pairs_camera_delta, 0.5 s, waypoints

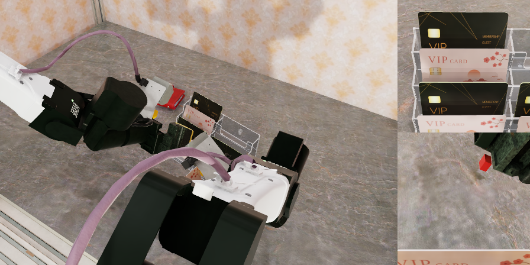R -17 94 674, -68 -4 73, 64 -51 57, 85. L -61 -19 798, 61 -12 78, 75 41 -52, 92. Camera 652, 0 -74 -68

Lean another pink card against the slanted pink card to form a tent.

R: position x=+0 y=+0 z=+0 grip=-3 | L: position x=-14 y=+28 z=+6 rotation rx=+1.6 ry=-1.4 rz=+2.5 grip=+1
